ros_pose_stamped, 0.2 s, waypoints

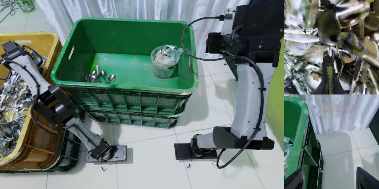R 330 -253 522, 78 -6 -62, -8 -100 0, 59. L 335 534 311, 25 24 -94, 1 -97 -25, 8. Camera -120 33 941, 48 0 -87, -3 -100 -2
right_pose: {position: {x: 0.3302, y: -0.2534, z: 0.5215}, orientation: {x: 0.900, y: -0.035, z: 0.434, w: 0.018}}
right_gripper: {position: 0.0589}
left_pose: {position: {x: 0.3350, y: 0.5336, z: 0.3107}, orientation: {x: -0.984, y: 0.012, z: -0.127, w: 0.124}}
left_gripper: {position: 0.0075}

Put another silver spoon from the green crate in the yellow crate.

right_pose: {position: {x: 0.3305, y: -0.2534, z: 0.5215}, orientation: {x: 0.900, y: -0.030, z: 0.434, w: 0.013}}
right_gripper: {position: 0.0599}
left_pose: {position: {x: 0.3414, y: 0.5382, z: 0.2795}, orientation: {x: -0.986, y: -0.034, z: -0.118, w: 0.116}}
left_gripper: {position: 0.0000}
